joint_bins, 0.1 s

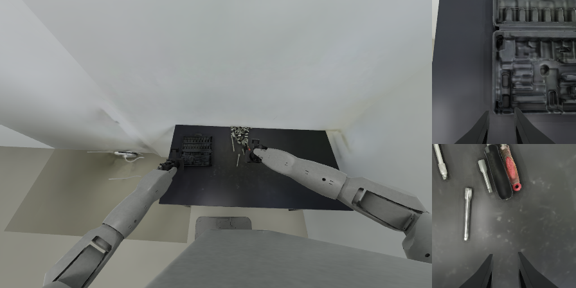R joints -32 -40 74 87 -107 -22 -56, 505 -154 129, 27 -3 -96, -11 -99 0, 23. L joints -2 37 -31 -83 55 30 -22, 495 309 81, 52 -1 -86, 0 -100 1, 22. Torso joints -37. Base. Head 0 63. Camera 162 57 976, 46 1 -89, 1 -100 -1

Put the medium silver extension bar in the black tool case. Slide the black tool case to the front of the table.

129 134 129 122 131 133 127 63 128 128 128 128 128 128 127 64 128 128 128 128 128 128
